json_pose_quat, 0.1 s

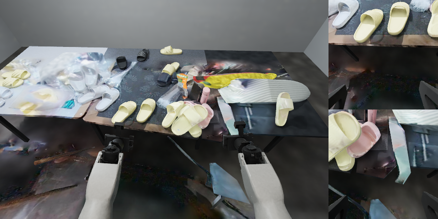R 605 -289 294, 80 -8 -59, 0 -99 13, 89. L 603 287 284, 78 6 -62, -3 -99 -13, 89. Base. Camera 159 59 1011, 66 1 -75, 1 -100 -1
{"right": {"position": [0.605, -0.289, 0.294], "rotation": [0.057, 0.892, 0.028, 0.447], "gripper": 0.089}, "left": {"position": [0.603, 0.287, 0.284], "rotation": [0.053, -0.898, 0.042, -0.434], "gripper": 0.089}, "base": [0.000, 0.000, 0.000]}

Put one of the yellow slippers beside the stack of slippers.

{"base": [0.010, -0.003, 0.000]}
